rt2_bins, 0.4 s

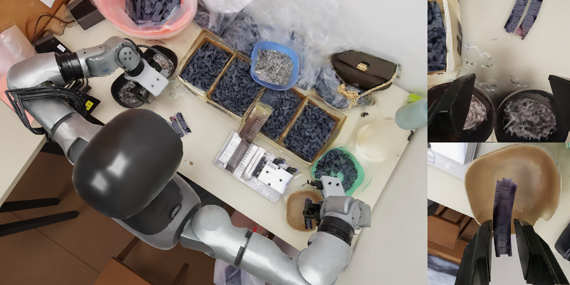R 159 -349 97, -18 12 -98, 39 -90 -18, 20. L 203 178 99, -3 -37 -93, -100 8 0, 70. Camera 83 -95 848, 12 8 -99, 56 -83 0

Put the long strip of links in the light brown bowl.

0 131 126 100 127 126 129 255 128 128 128 128 128 128 37
